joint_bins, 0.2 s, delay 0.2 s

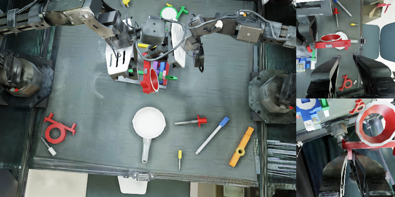R joints -15 -8 16 42 39 150, 26 11 296, -24 78 -59, -95 -5 32, 8. L joints 1 4 -27 -16 88 -9, -51 34 370, -27 -40 -87, -95 -4 32, 23. Camera -272 -11 1031, 23 1 -97, 7 -100 0

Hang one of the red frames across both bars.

128 128 128 128 128 128 0 126 129 133 128 122 128 94
